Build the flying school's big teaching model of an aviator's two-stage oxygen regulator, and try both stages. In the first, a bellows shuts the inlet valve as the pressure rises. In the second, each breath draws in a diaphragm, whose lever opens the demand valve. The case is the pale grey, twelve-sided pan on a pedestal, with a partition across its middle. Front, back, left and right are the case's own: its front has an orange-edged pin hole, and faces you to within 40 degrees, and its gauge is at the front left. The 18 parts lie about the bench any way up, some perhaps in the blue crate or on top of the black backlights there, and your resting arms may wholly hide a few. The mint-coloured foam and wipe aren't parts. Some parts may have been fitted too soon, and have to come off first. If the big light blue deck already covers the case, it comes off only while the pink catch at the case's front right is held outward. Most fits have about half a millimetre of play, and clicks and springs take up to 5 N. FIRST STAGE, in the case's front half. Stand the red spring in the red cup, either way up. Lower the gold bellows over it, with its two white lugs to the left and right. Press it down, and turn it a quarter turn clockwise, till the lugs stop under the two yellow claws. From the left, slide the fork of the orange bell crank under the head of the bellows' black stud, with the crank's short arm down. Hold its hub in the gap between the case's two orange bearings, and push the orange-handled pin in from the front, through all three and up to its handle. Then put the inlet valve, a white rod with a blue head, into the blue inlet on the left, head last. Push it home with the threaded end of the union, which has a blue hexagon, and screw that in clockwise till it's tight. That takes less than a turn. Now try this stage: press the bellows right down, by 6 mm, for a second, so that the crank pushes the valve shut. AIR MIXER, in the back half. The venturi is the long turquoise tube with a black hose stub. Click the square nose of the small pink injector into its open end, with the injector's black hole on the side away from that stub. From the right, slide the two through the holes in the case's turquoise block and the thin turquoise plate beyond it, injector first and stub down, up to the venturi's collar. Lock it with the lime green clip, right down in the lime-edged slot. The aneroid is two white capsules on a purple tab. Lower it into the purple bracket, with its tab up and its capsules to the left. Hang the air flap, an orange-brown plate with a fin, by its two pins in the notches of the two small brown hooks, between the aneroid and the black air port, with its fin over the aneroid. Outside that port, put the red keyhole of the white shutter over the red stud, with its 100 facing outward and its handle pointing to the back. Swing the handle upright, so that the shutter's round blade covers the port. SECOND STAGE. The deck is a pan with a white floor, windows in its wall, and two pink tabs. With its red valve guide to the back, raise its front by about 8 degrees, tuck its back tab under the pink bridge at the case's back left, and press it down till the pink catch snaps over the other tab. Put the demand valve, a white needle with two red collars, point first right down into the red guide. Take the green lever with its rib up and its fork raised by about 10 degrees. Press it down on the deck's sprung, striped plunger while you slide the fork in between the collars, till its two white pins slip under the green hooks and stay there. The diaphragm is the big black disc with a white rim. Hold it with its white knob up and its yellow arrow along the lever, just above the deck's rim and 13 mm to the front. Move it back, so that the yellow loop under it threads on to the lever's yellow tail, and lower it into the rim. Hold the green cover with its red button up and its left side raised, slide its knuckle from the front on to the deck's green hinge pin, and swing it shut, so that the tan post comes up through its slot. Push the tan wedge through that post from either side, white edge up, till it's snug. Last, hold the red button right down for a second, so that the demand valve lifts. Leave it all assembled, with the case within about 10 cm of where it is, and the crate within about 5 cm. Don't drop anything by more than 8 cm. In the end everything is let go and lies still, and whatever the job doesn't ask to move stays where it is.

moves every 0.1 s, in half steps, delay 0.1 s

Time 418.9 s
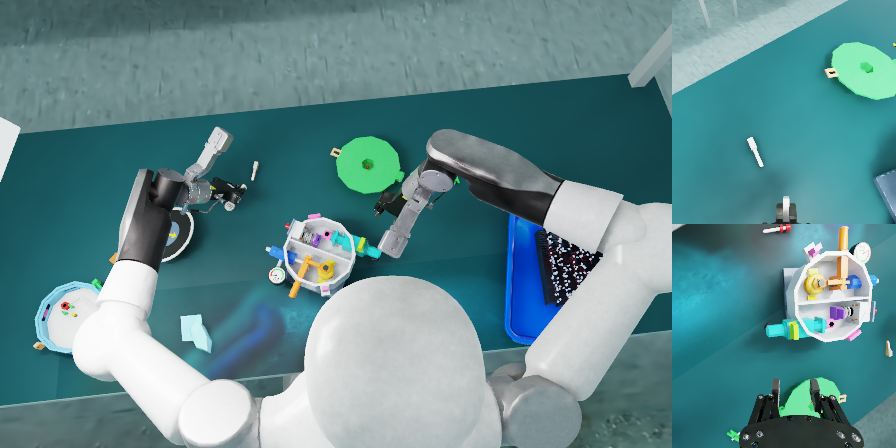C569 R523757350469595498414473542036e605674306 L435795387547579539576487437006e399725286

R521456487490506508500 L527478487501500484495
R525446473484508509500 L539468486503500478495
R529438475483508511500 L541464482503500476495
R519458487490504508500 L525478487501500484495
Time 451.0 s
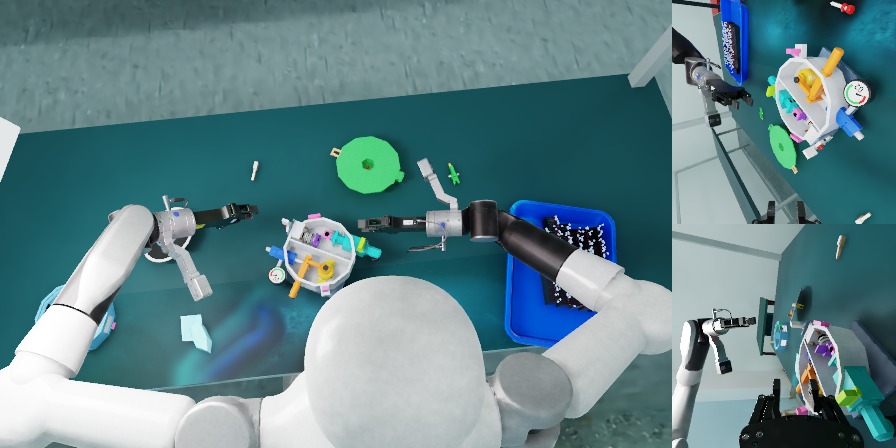C569 R509768351403523507524596515034e623722293 L448756356576554536445583493025e382696260

L462494494481486473500
L458496492481484471500
L458496492481482471500
L456498492481482471500
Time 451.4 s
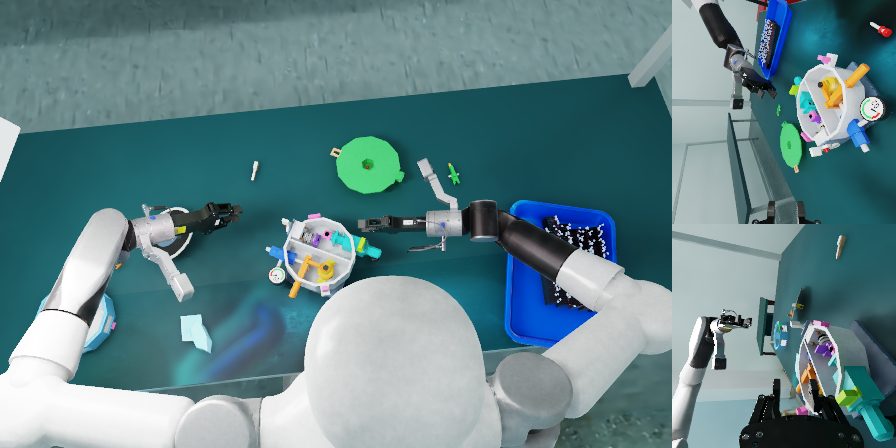C569 R509768351403523507524596515034e623722293 L440754354583541537466591476025e382697258

L456500490483482471500
L454502490483480473500
L452502490483480473500
L452502490485480473500
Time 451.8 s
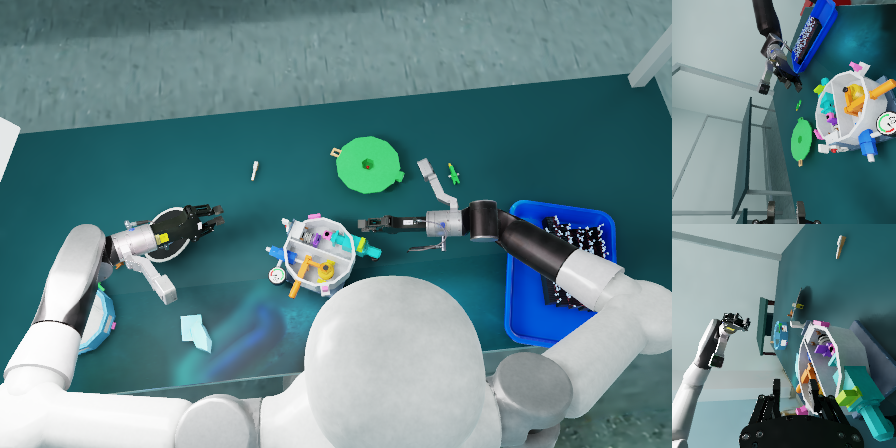C569 R509768351403523507524596515034e623722293 L431752353585527545491592462025e381699255

L452504490485480473500
L453506488485478473500
L453508488485478473500
L451508486485478473500
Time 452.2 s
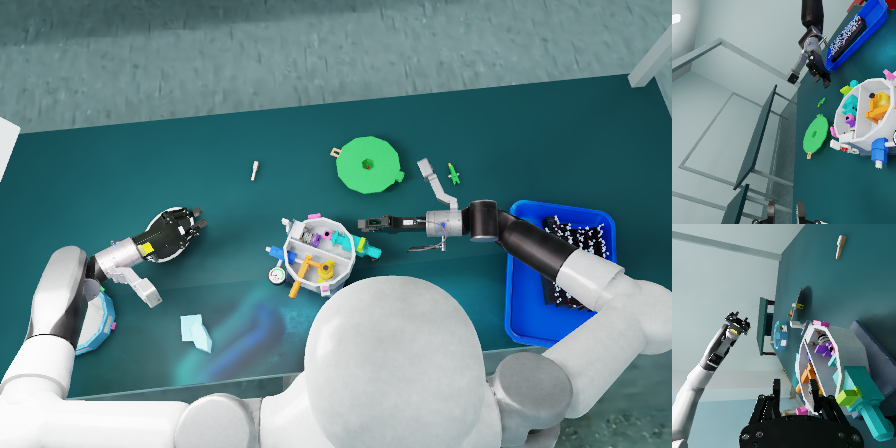C569 R509768351403523507524596515034e623722293 L421751352581514556517587454025e381700251

L451508488485478475500
L451508488485476475500
L453508488487476475500
L457510486487476475500
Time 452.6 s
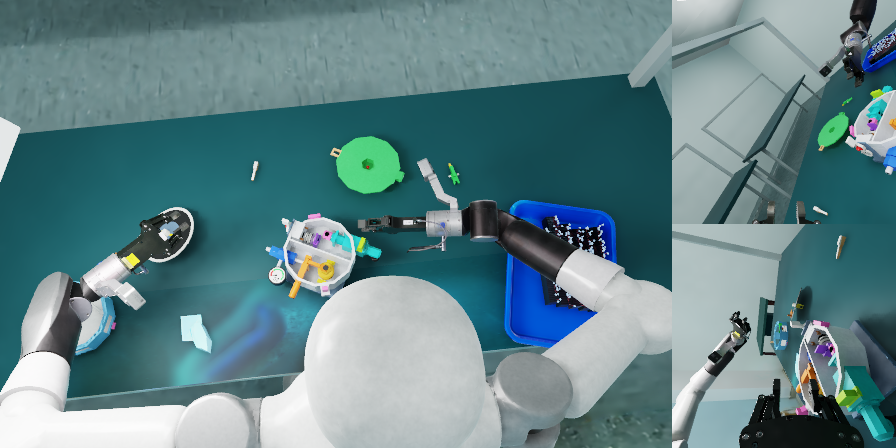C569 R509768351403523507524596515034e623722293 L411751350572504569542576451025e381701246

L459512486485476475500
L459514486487474475500
L459514488487474475500
L459516488487474475500
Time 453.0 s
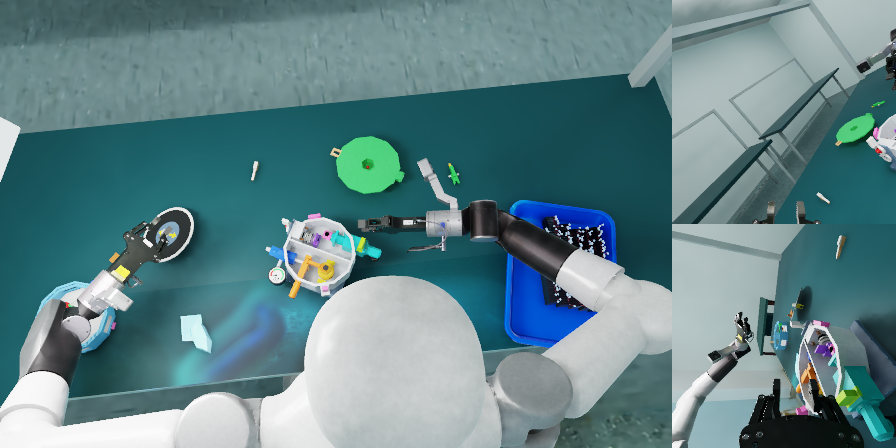C569 R509768351403523507524596515034e623722293 L402752348560499580562564455025e381701240

L463516488487474475500
L465520488487474475500e501490484
L467520488489474477500e501486488
L469530489487472479500
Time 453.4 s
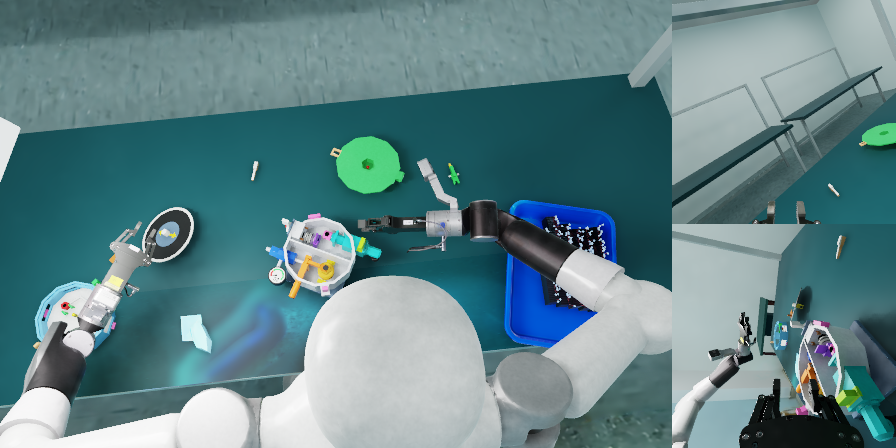C569 R509768351403523507524596515034e623722293 L392754347539496592583545467025e381701235

L467526488487472479500
L468524491487472477500
L468526491487470479500
L474528491489470481500
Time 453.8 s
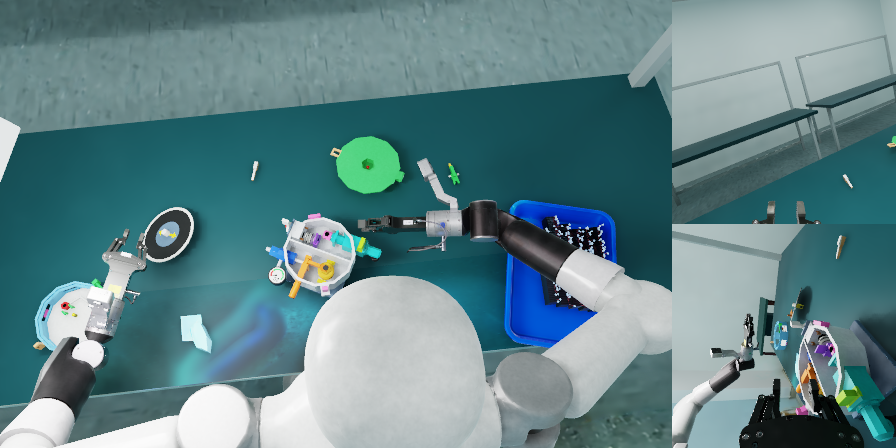C569 R509768351403523507524596515034e623722293 L384759345517500598594529483025e382699231

L476530491489470481500
L478534493487470481500
L478534493489470481500
L482536493489470483500
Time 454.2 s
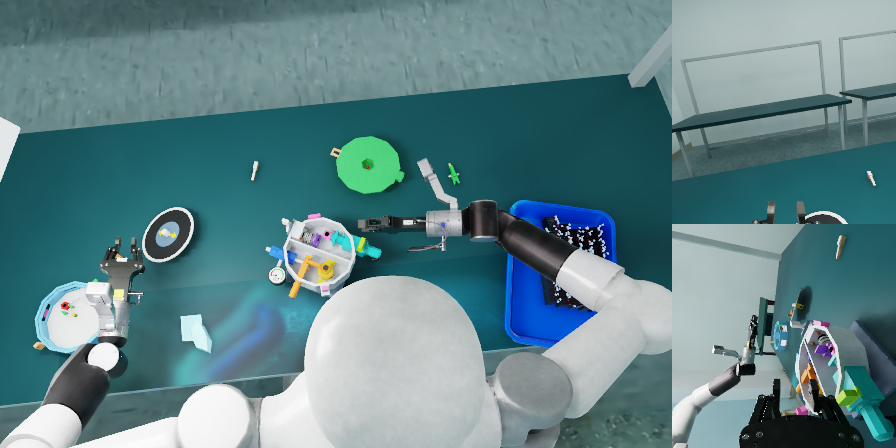C569 R509768351403523507524596515034e623722293 L377765344494508600599515505025e382699230

L486542495487470485500
L490542496487470485500
L490542496487470485500
L492542498489470485500
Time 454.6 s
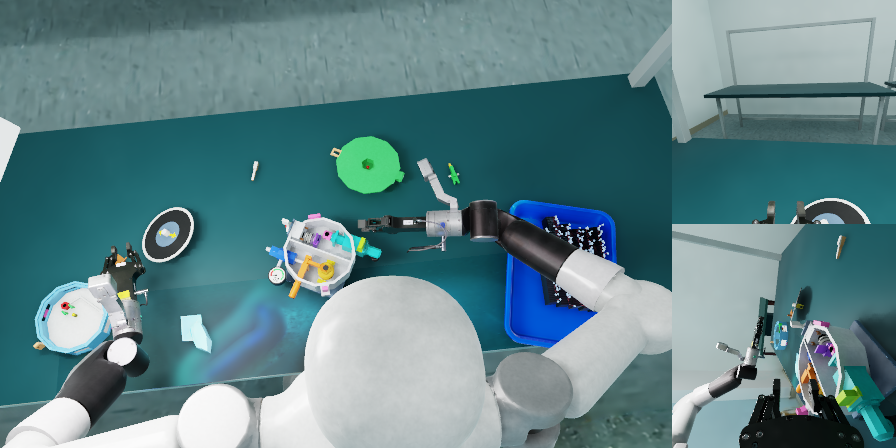C569 R509768351403523507524596515034e623722293 L371774342471518594596506529025e382700233

L494542500489468487500
L496544502487470487500
L496544502487470487500
L492542502489470487500
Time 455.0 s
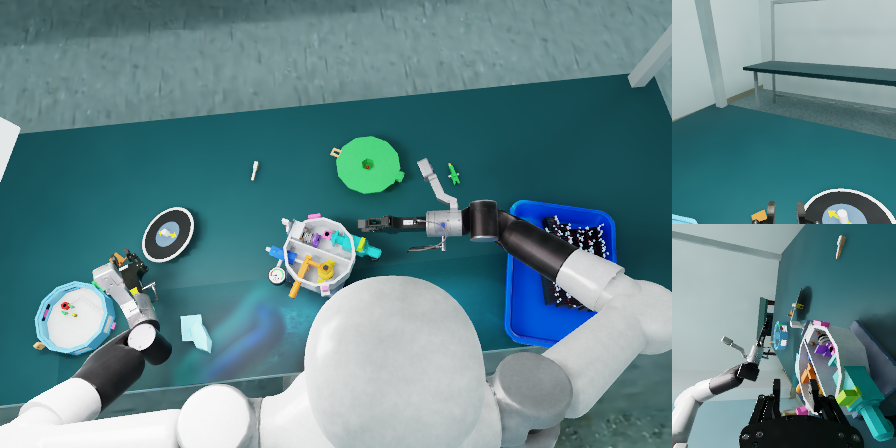C569 R509768351403523507524596515034e623722293 L367783340450531581585501552025e381702242

L496542504489470487500
L490540504488470489500
L492540506489470487500e506526544
L488542507490474490500e508530538
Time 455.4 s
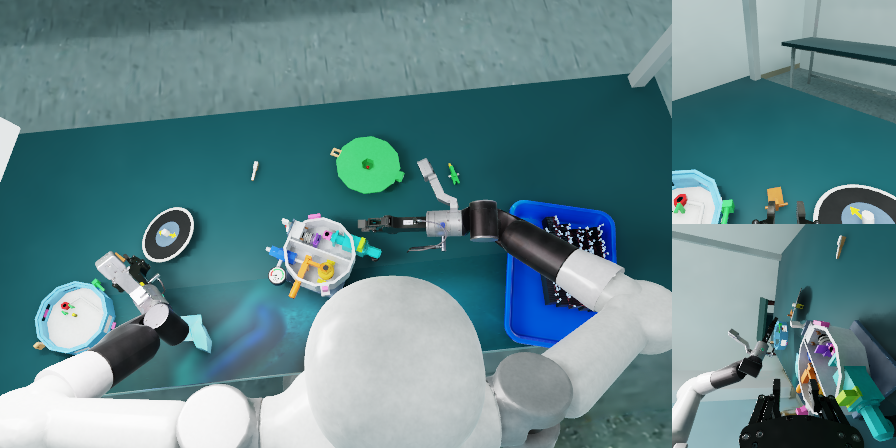C569 R509768351403523507524596515034e623722293 L364792339435543563570500572025e381705253

L490546504492482492500
L490538504494486496500
L496520506496490498500
L498516508
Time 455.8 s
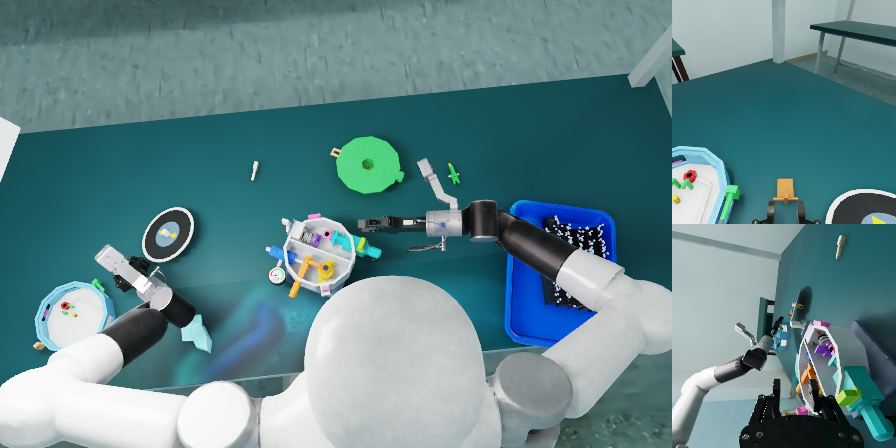C569 R509768351403523507524596515034e623722293 L361800340429549551559500581025e383709260

L496516508
L496516506
L498514506
L498514506
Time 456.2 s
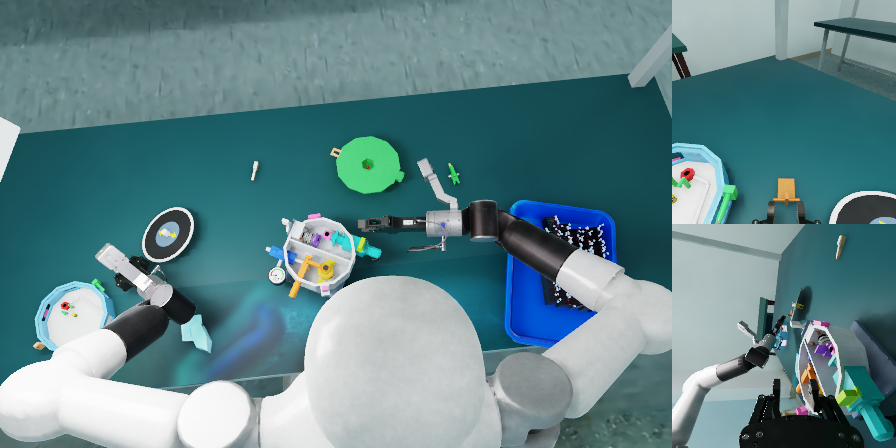C569 R509768351403523507524596515034e623722293 L359803341429550550558501582025e384711262

L498514508
L498514508
L500508506
L504504502
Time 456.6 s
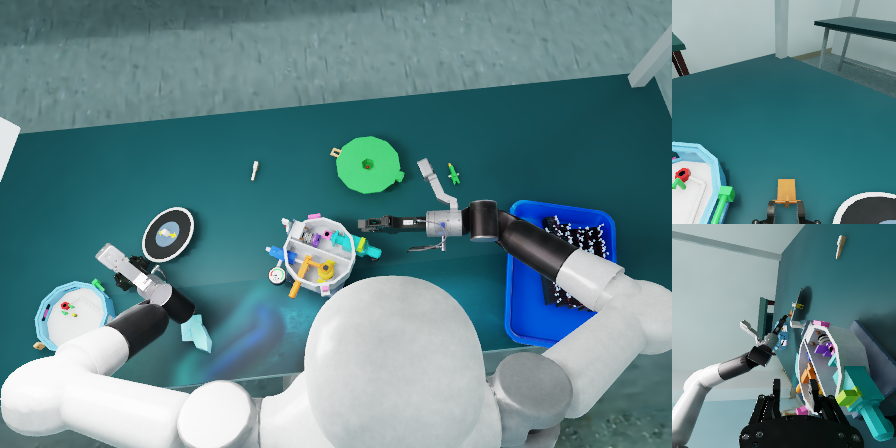C569 R509768351403523507524596515034e623722293 L358805342429550550558501582025e384712264

L504502502
L504502502
L504502502
L504500502
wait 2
L498510506
L492520510
L492516506502500502500
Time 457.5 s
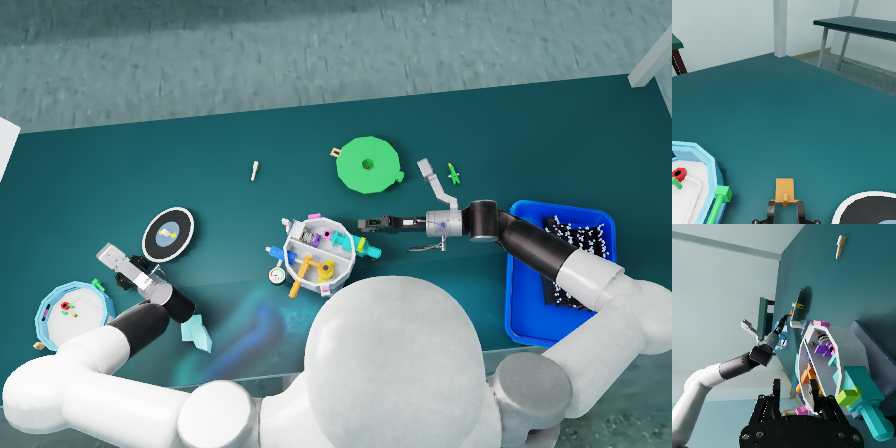C569 R509768351403523507524596515034e623722293 L358807342429550550558500581025e385713265

L492510504
L492510506
L490510508
L494508504
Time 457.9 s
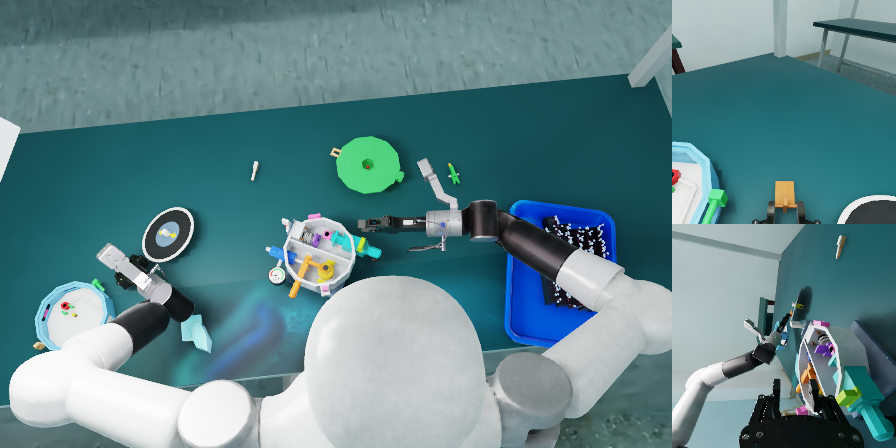C569 R509768351403523507524596515034e623722293 L356809344429549551558500581025e386715266

L494506504
L490506506
L490508508
L492506504
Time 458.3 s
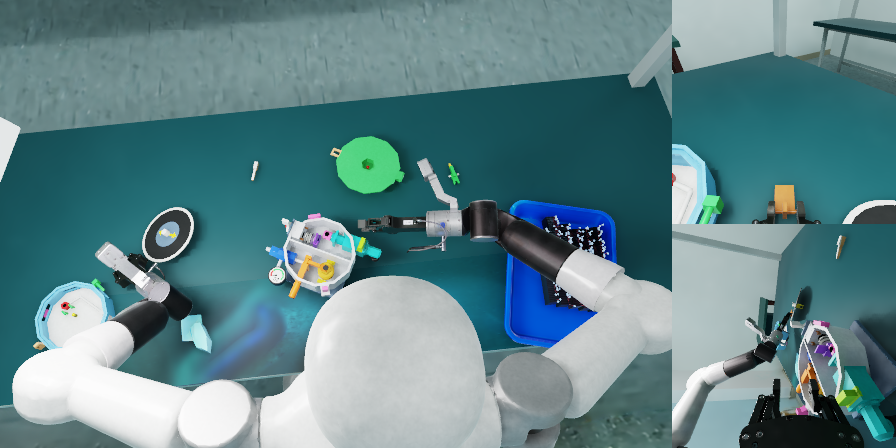C569 R509768351403523507524596515034e623722293 L355810345429549551558500581025e386715267

L498502502500500500475
L498500500500500500475
L500500500500500500487
hold
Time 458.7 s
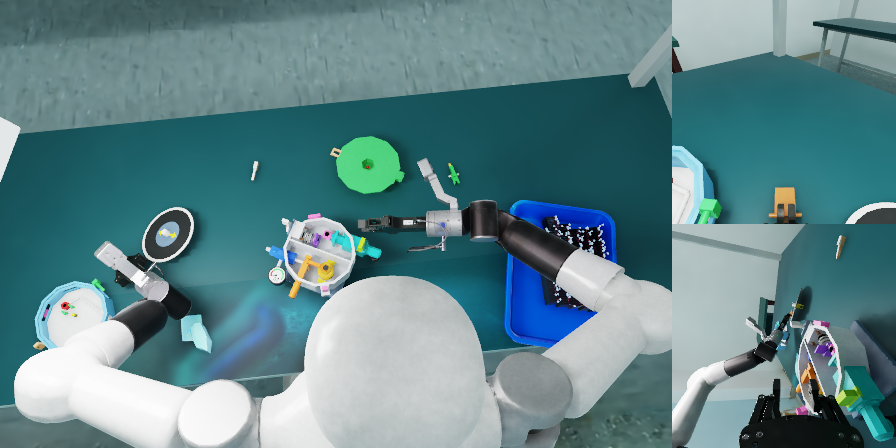C569 R509768351403523507524596515034e623721293 L354811346429548551558500581004e386716267

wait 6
R503504476506504500500 L500476498
R508508454510508500500 L500452500
R515516435510510500500 L502438502502506500497
R515518429512510501500 L506436502502512500497
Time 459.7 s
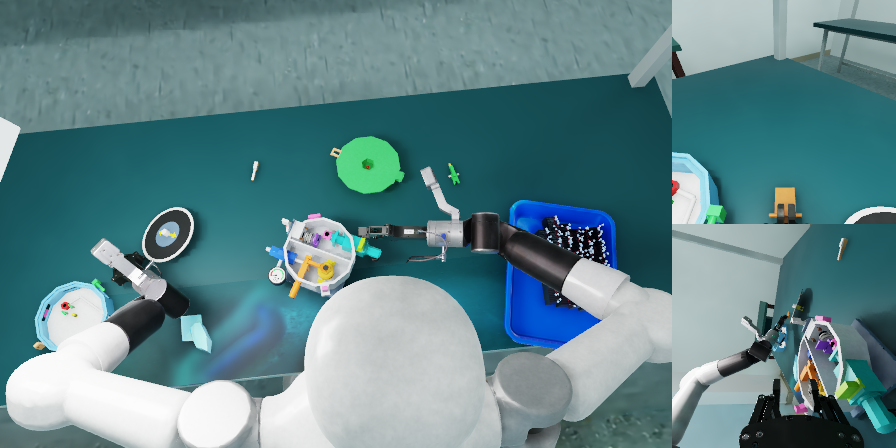C569 R510769345403522512524595520034e626721288 L355805346429549552559500581004e385712264

R513516431510510500500 L504442498502510498497
R513514433510510500500 L508446500504516498497
R515516429512510501500 L516446505504524498497
R516518425512510501500 L514446501504524498497
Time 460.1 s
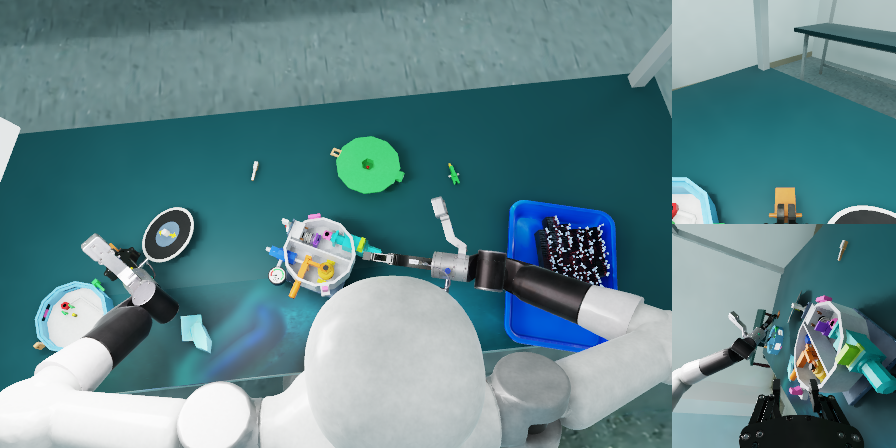C569 R512771332405520522526592528034e632718279 L357794346436548560568499573004e382706254

R508512452504506500500 L508466500504514498497
R508512452504506500500 L508466500504514498497
R513512443512510501500 L520452505504524498497
R513516431508510500500 L512446501504524498497
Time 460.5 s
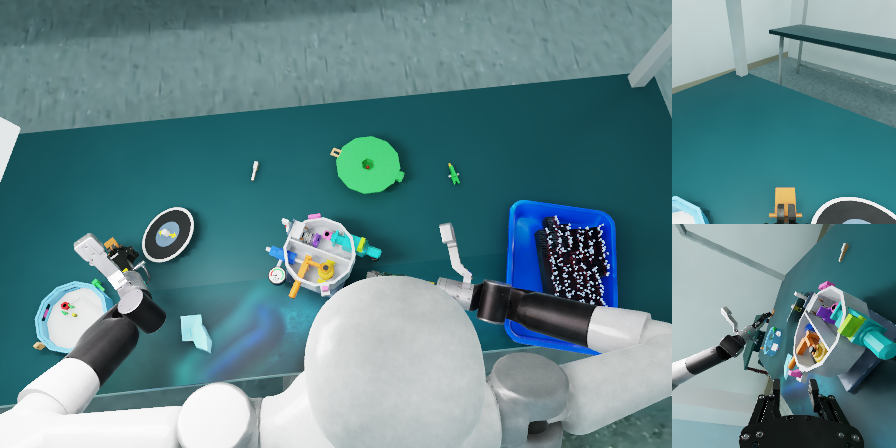C569 R514774321406517529527590534034e634717273 L360786346447548570578496562004e381702243

R511514438508510500500 L514440501506526498497
R511514444508508500500 L520430503506532498497
R508512462 L512450501504520498497
R503506484 L510448500506520498497
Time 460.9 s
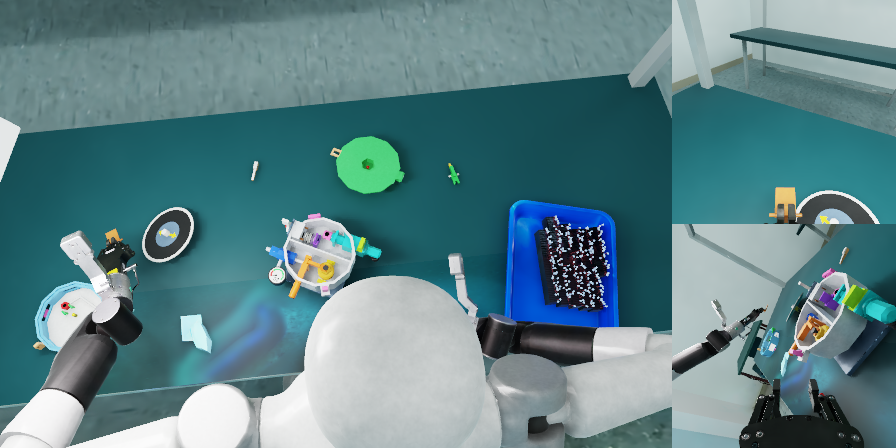C569 R516776310408515536529587539034e636716269 L364774347463547580589494545004e382698230

L526438503506532498497
L508450498504520500497e509478468
L512452501504522498497e509478476
L530446501502534498497
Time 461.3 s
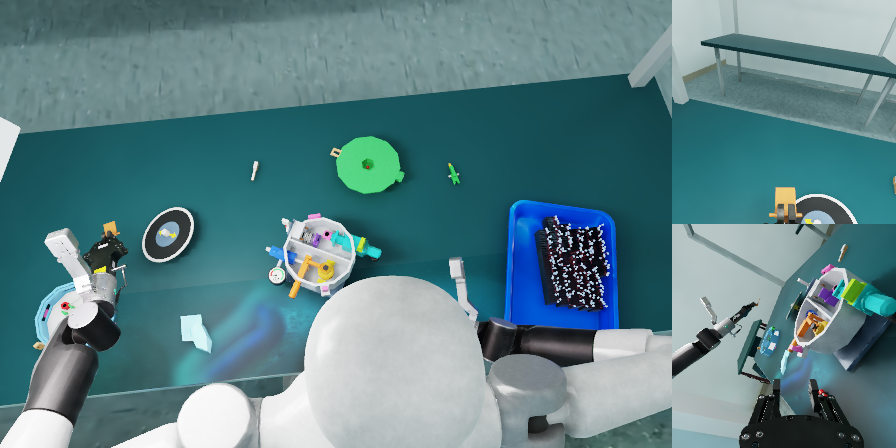C569 R516777309408515536529588538034e636716269 L368764348479544587596491527004e385695222

L508458498502518502497
L514458501504520502497
L534450502504534502497
L532442501504536504497
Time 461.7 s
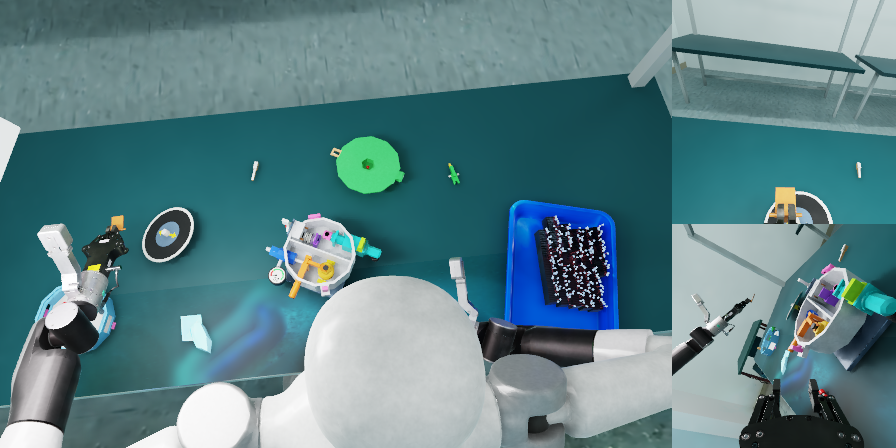C569 R516776309408515536529588538034e636716268 L374755348498543590599491506004e386693218

L536446504502536504497
L540450504502538506497
L544456506502538508497
L550462506500536508497
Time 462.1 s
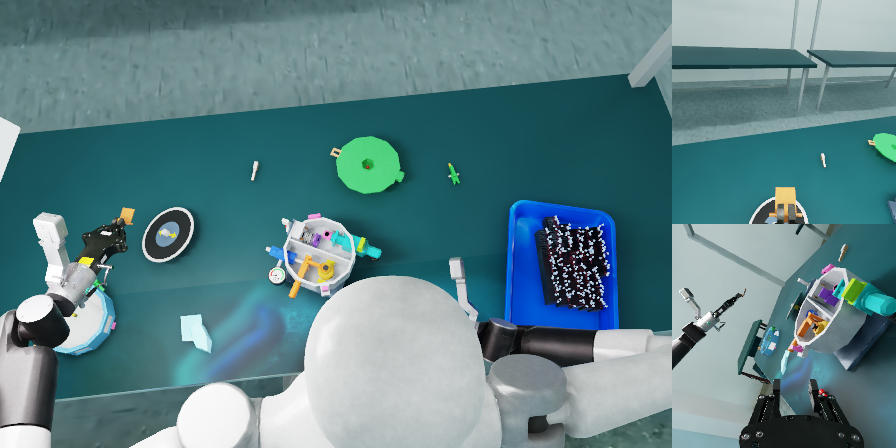C569 R516776309408515536529588538034e636716268 L383745348522543588597494478004e386693217

L554464507500536510497
L556468507502536510497
L558472507500536510497
L560478505499536512497
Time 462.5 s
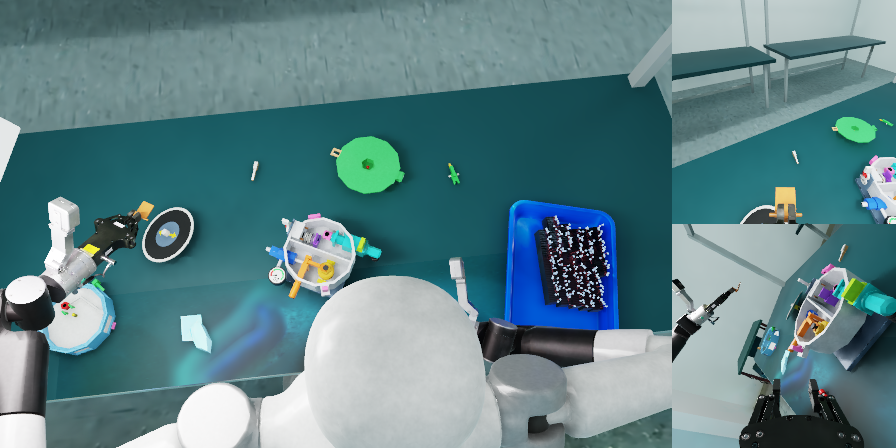C569 R516776309408515536529588538034e636716268 L393739349540545580590500456004e385694221

L562480507499538514497
L564484507499536514497
L566484509499536514497
L568490505499536516497
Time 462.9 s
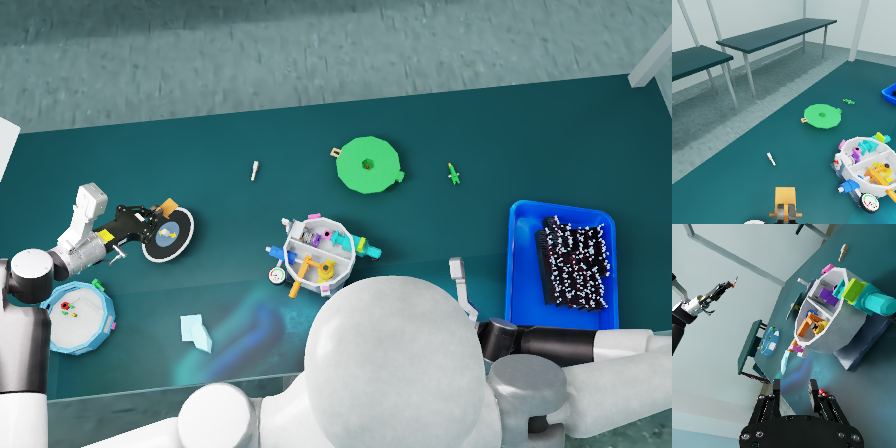C569 R516776309408515536529588538034e636716268 L408736349556552564572508431004e383696229

L570492507499536516497
L572494505499536518497
Re500504492 L572496507499534518497
Re500504492 L572498505499534518497
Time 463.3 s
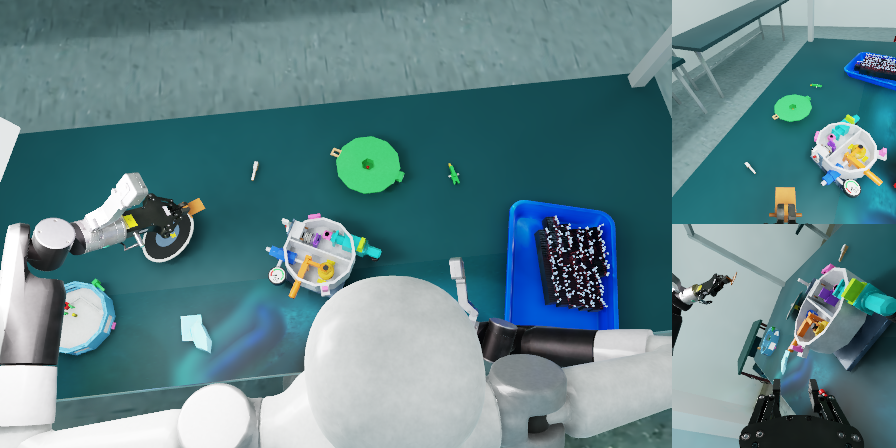C569 R516776309408515536529588539034e636716268 L421735350563561548550515415004e381699240

L574500505497534520497
L572500505497532522497
L572500507499532522497
L572504505499532522497
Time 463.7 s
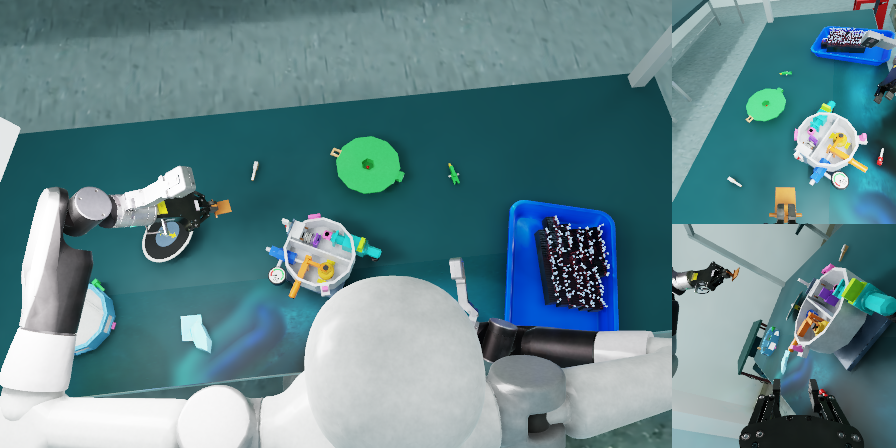C569 R516776309408515536529588538034e636716268 L435736351562572531526519405004e382701254

L570508503499532524497
L568514503497530528497
L566514503497528528497
L560514503499524530497
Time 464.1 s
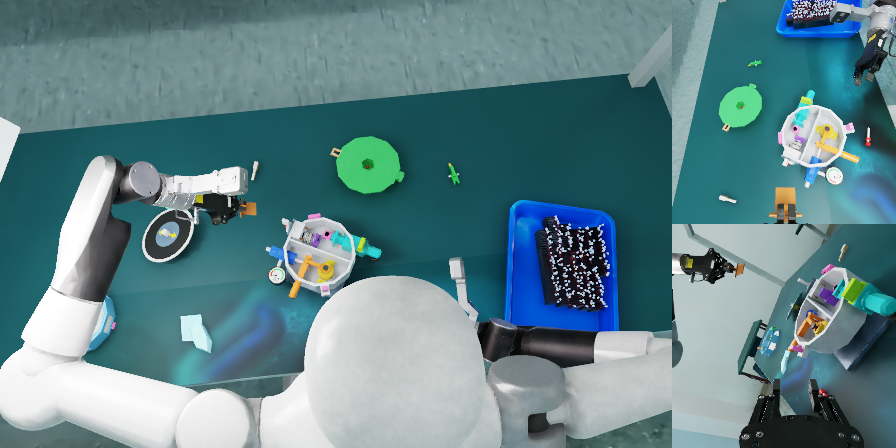C569 R516776309408515536529588538034e636716267 L449739352552583517501519402004e385699269

L554518505500522534497
L554524503500522536497
L550526502500520536497
L544530500500514538497
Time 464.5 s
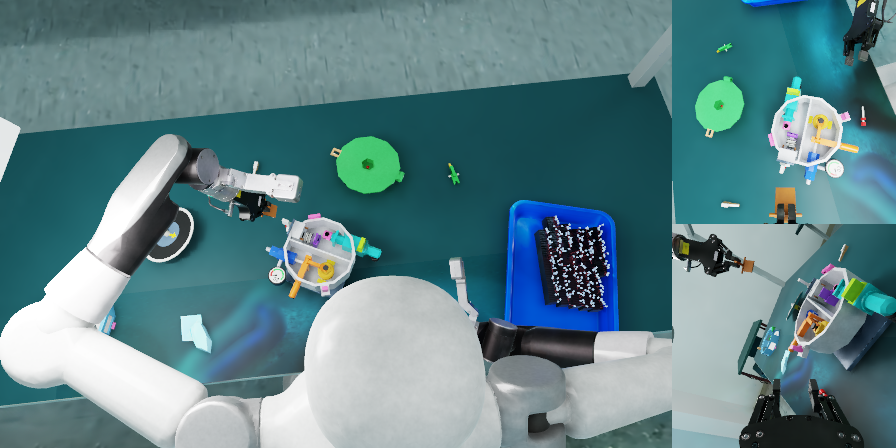C569 R516776309408515536529588538034e636716267 L460744353533594510482517403004e393689283

L540534500500512540497
L536538498502510540497
L530538499504508540497
L528540497504506538497e584446550
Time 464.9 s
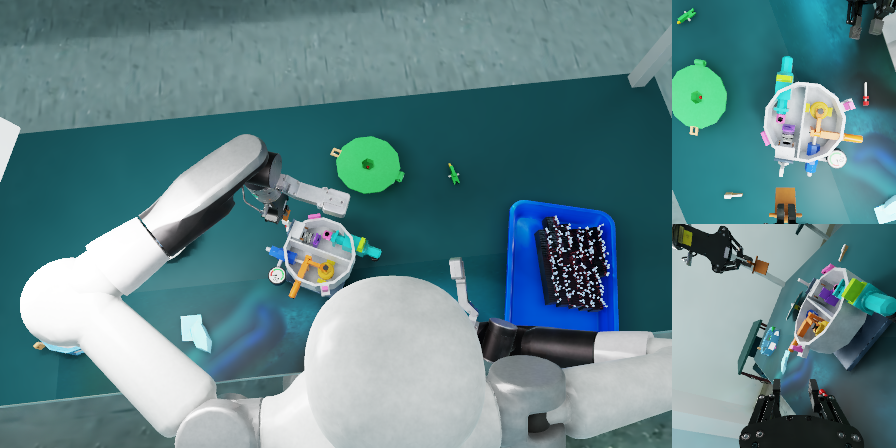C569 R516776309408515536529588538034e636716267 L467750354509599510473512404004e403681294

L526540499504504540497e596446547
L522538503506504542497
L526540503504506540497
L526542501504506540497
